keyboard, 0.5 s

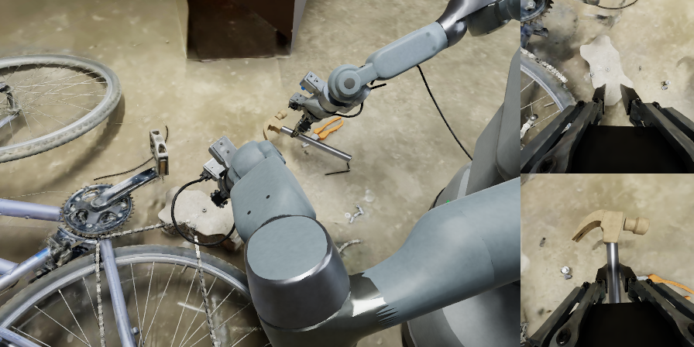R 106 957 808, -37 91 21, 50 1 87, 22. L -102 838 498, -32 89 31, 69 0 72, 25. Camera 1052, 0 83 56, 100 0 0

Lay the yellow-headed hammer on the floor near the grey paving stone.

R> a13 r7 s54 q1 x22
